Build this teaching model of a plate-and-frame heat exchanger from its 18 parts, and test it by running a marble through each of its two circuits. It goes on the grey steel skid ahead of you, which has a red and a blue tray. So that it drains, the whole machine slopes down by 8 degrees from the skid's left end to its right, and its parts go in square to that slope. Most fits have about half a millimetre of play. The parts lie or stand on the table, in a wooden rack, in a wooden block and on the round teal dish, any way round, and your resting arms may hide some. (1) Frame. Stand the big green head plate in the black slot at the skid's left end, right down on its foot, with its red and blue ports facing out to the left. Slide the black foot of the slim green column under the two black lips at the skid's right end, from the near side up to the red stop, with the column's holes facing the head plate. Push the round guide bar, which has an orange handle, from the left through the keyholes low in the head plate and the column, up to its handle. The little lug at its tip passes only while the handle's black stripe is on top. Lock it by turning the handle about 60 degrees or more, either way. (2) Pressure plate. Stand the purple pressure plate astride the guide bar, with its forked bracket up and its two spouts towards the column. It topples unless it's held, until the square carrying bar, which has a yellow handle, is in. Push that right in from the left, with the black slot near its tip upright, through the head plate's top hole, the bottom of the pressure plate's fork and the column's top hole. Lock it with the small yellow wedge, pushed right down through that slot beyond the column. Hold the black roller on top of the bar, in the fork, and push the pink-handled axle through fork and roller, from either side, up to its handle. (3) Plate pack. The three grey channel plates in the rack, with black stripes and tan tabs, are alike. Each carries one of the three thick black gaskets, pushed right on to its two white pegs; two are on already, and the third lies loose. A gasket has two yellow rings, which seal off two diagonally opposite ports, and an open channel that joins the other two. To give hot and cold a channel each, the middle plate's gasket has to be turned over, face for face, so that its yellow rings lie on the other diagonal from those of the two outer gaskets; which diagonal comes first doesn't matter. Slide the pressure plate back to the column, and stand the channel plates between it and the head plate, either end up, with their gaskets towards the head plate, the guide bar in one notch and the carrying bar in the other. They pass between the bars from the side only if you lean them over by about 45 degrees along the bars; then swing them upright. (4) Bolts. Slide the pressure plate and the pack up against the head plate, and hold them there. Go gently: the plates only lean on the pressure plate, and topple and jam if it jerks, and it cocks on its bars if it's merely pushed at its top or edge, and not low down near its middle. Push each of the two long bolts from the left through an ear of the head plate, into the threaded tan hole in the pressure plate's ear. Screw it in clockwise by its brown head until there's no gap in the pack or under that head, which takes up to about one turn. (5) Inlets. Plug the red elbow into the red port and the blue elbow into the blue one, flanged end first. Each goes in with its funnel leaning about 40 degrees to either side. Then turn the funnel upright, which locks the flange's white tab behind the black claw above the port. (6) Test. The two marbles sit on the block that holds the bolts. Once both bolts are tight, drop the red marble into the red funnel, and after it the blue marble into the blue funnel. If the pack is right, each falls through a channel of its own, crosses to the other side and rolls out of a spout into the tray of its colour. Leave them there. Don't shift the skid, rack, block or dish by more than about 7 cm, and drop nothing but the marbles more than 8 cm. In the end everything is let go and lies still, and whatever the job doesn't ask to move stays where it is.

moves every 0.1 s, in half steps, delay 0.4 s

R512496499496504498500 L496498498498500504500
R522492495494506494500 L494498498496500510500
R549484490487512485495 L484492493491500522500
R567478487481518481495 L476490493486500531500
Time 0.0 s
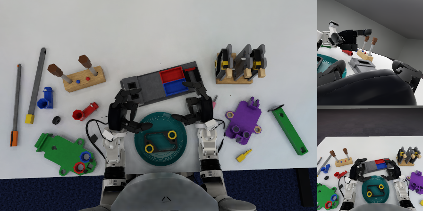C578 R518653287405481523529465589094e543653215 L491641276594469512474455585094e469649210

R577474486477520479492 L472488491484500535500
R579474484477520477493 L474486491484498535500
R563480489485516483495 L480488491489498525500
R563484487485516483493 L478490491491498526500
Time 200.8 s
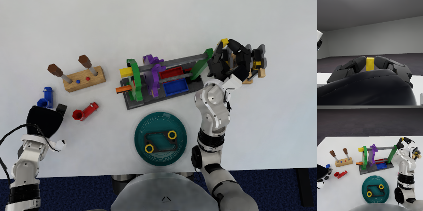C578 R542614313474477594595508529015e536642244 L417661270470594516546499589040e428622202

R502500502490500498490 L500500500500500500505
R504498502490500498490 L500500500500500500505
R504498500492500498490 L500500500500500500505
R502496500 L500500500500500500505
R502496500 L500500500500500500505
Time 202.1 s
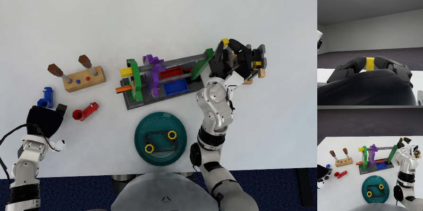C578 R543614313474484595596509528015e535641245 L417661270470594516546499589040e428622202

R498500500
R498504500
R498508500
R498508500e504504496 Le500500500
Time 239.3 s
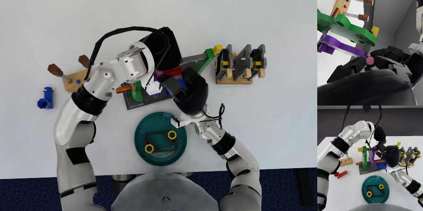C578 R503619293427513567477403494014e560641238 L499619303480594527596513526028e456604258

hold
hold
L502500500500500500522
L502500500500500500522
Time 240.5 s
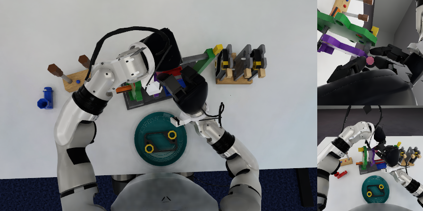C578 R503619293427513567477403494014e559640239 L499620303479594526596514526038e457605258

L500496500500500500505
L500498502500500500505
L498500502500500500505
L498502500500500500505
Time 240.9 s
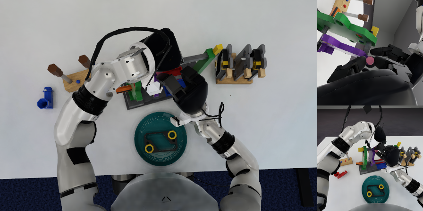C578 R503619293427513567477403494014e559640239 L499619303479594527596514526039e457604258

L500502500500500500505
L500502500500500500505
L498502500500500500505
L500502500500500500505
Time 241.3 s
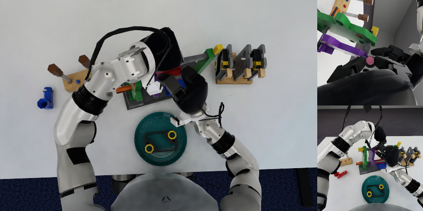C578 R503620293427513567477403494014e559640239 L499619303479594527596513526039e457604258

L500502500500500500505
L500500500500500500505
L500500500500500500505
L502494498500500500505
L504486496500500500505
L506470490500500500505
L511454487500500498505
L505450484498500492505
L495454484497498486505
L479464485493494474506
L469470488492492466506
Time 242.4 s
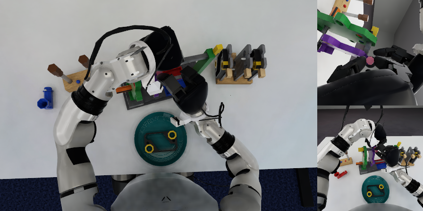C578 R503619293427513567477403494014e559640239 L500615302479594528596514526039e456603258

L459478488492490462506
L459480488492490460506
L459482486492490458506
L461484486494488458506
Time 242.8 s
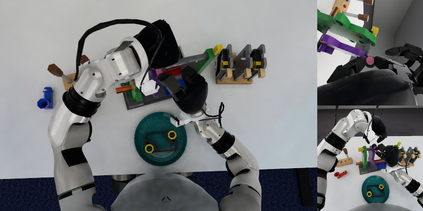C578 R503619293427513567477403494014e559640239 L497609300488596525596504528040e454602257

L459488486494486458506
L459490486496486458505
L459494486496484460506
L461496486496484460506
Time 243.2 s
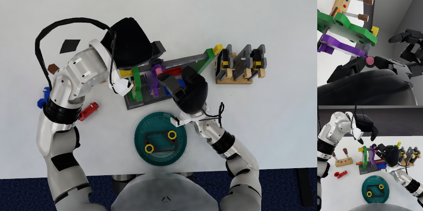C578 R503619293427513567477403494014e559640239 L489607298510598519592484536041e446607253

L463500484498482460506
L463504484498482460506
L465506484498480462506
L467508486498480462506
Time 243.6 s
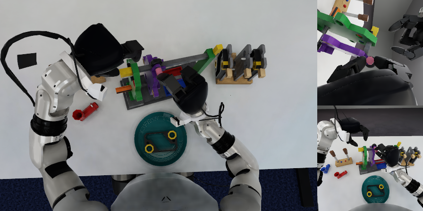C578 R503619293427513567477403494014e559640239 L479608296534592518579462548042e439615245

L469512484500480464506
L473514485500480462506
L477516485500480462506
L479516485498480462505
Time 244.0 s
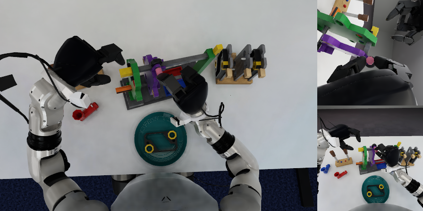C578 R503619293427513567477403494014e559640239 L473611294550584520563448558042e436621238

L481518483498480464505
L483520483498480462505
L485522483498480462505
L487522483498482462505
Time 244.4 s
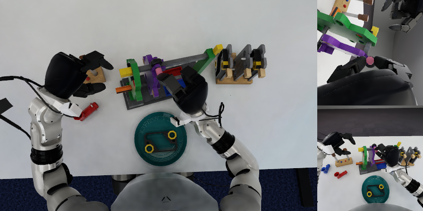C578 R503619293427513567477403494014e559640239 L467615291565571527541437566043e436629229

L491522484498484466505
L495520486497486470505
L499516488497490476505
L500514490497492480505
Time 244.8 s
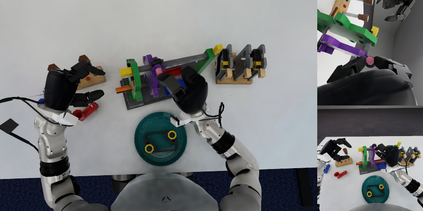C578 R503619293427513567477403494014e559640239 L463620288576555536515432572043e439636221

L502514490497492480505
L503516488497492480505
L504512490497496484505
L506510490497498488505
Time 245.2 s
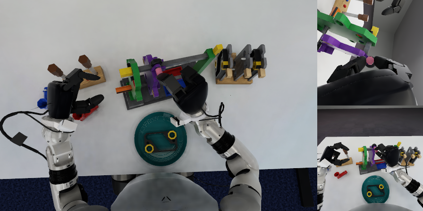C578 R503619293427513567477403494014e559640239 L461623286580541543496432573044e443640215

L506510492497498488505
L506508492498500490505
L508506494498502494505
L508504494498504498505
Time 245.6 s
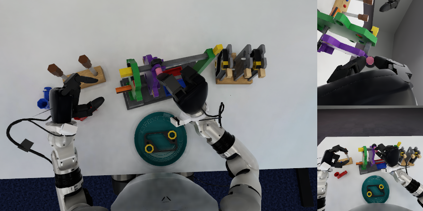C578 R503619293427513567477403494014e559640239 L460625285582533548484434573044e446643212

L510504494498504500505
L510506494498504500505
L510506494498504500505
L508504496498504500505
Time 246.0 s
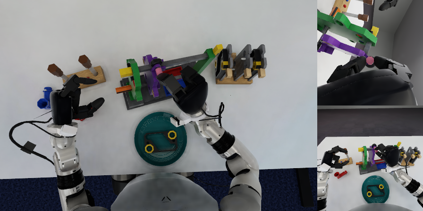C578 R503619293427513567477403494014e559640239 L460626285582530549480435573044e447643211

L508502498500502500505
L506502498500502500505
L502502498500500500505
L500500500500500500505
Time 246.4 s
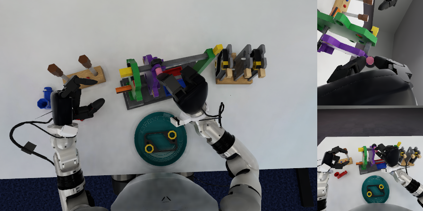C578 R503619293427513567477403494014e559640239 L460626285582530548480435574044e447643211

L500498500500500500505
L500500500500500500505
L500500500500500500505
R500500502 L500500500500500500505
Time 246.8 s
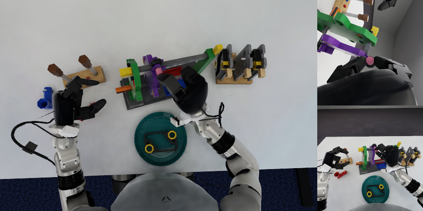C578 R503619293427513567477403494014e559640239 L461627284583530547481436574044e447643210

R500500504 L500500502500500500505
R498500506 L500500502500500500505
R498500508 L500500500500500500505
R498500508 L498500500500500500505
R498500506 L500500500500500500505
R498500504 L500500500500500500505
L500502500500500500505
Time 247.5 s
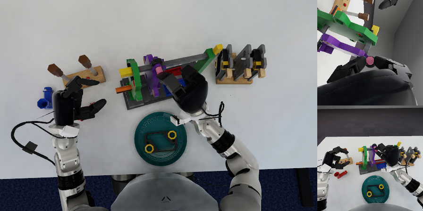C578 R503620294427513567476403494014e559640239 L461626284583530547481435574044e447643211

L500500500500500500505
L500500500500500500505
L498502500500500500505
R504502500 L498500500500500500505
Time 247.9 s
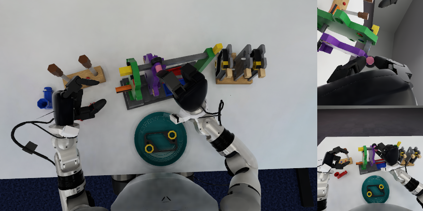C578 R502619295427513568477403494014e559640240 L461626284583530547481435574044e447643211

R506502500 L500500500500500500505
R512502503 L500500500500500500505
R518502505 L500500500500500500505
R522504507 L500500500500500500505
R520504505 L500500500500500500505
R520504505 L500500500500500500505
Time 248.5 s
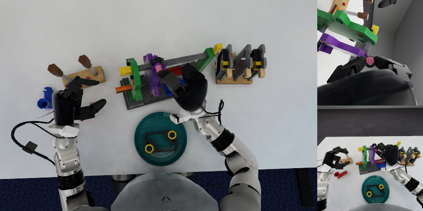C578 R503619295427513567477403493014e559640240 L461626284583530547481435574044e447643211

R520504505 L500500500500500500505
R522504507 L500500500500500500505
R522504507 L500500500500500500505
R522504507 L500500500500500500505
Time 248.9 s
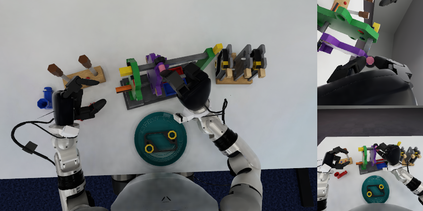C578 R505620295427513567477403493014e560639240 L461626284583530547481435574044e447643211

R522504507 L500500500500500500505
R524504507 L500500500500500500505
R522504507 L500500500500500500505
R522504507 L500500500500500500505
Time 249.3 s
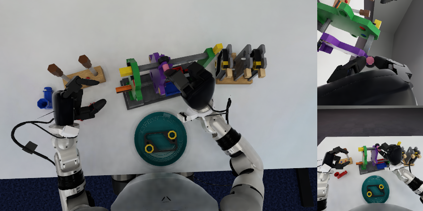C578 R508620296426513567477403493014e562638239 L461626284583530547481435574044e447643211

R524504507 L500500500500500500505
R524504507 L500500500500500500505
R524504507 L500500500500500500505
R524504507 L500500500500500500505
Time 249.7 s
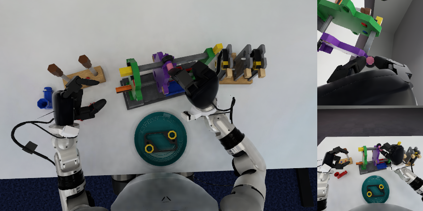C578 R510621297426513566477403493014e563638239 L461626284583530547481435574044e447643211

R524504507 L500500500500500500505
R524504507 L500500500500500500505
R524504507 L500500500500500500505
R524502509 L500500500500500500505
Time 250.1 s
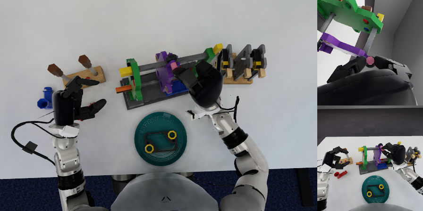C578 R513621298426513566477403493014e564637239 L461627284583530547481435574044e447643211

R524502509 L500500500500500500505
R524504509 L500500500500500500505
R524504507 L500500500500500500505
R524502509 L500500500500500500505
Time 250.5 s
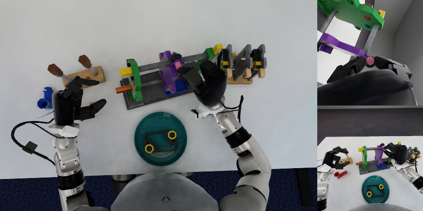C578 R516621298426513566477403493014e566636239 L461627284583530547481435574044e447643211

R524502509 L500500500500500500505
R524504509 L500500500500500500505
R524504507 L500500500500500500505
R524502509 L500500500500500500505
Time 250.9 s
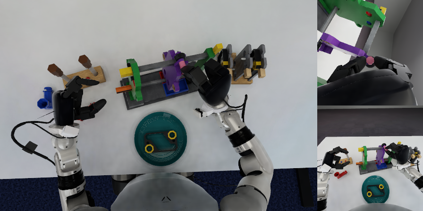C578 R519622299426512566477403493014e567635239 L461627284583530547481435574044e447643211

R524502509 L500500500500500500505
R524502509 L500500500500500500505
R526504507 L500500500500500500505
R526504507 L500500500500500500505
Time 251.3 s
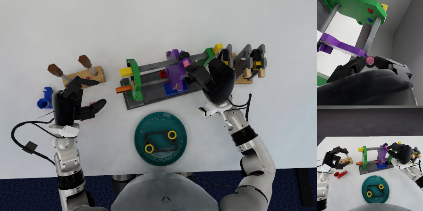C578 R521622300426512566477403493014e567634239 L461627284583530547481435574044e447643211

R526502509 L500500500500500500505
R524502509 L500500500500500500505
R524502509 L500500500500500500505
R524502507 L500500500500500500505
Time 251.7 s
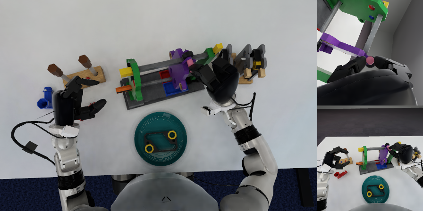C578 R524623301426512566477403493014e568634239 L461627284583530547481435574044e447643211

R526502507 L500500500500500500505
R526502507 L500500500500500500505
R522502507 L500500500500500500505
R520502507 L500500500500500500505
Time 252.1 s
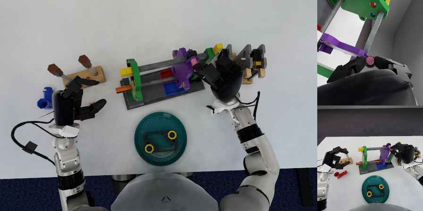C578 R527623301426512566478403493014e569633239 L461627284583530547481435574044e447643211

R520502507 L500500500500500500505
R518502507 L500500500500500500505
R514500505
R510500502
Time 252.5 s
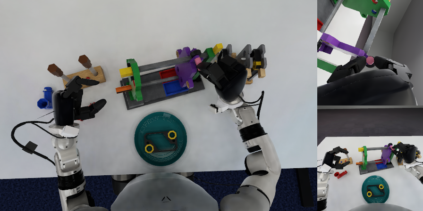C578 R529623302426512566478403493014e569632239 L461627284583530547481435574044e447643211

R510500502
R508500502
R508500502
R506500502
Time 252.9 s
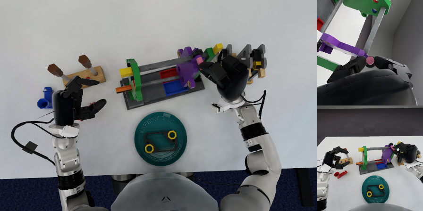C578 R530624303426512566478403493014e569631240 L461627284583530547481435574044e447643211

R504500502
hold
hold
hold
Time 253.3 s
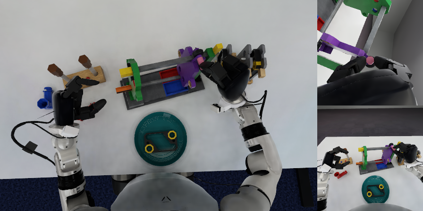C578 R531624303426513566477403493014e570631240 L461627284583530547481435574044e447643211

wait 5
R502500500
hold
R504500502
R506500502
R506500502
R504500502
hold
hold
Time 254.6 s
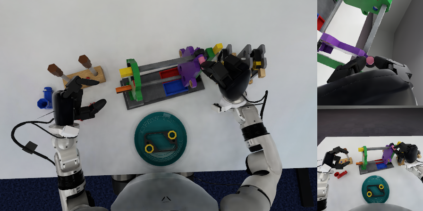C578 R531624303427513567477403494014e570631240 L461627284583530547481435574044e447643211

hold
hold
R500500500500500500525
R500500500500500500525
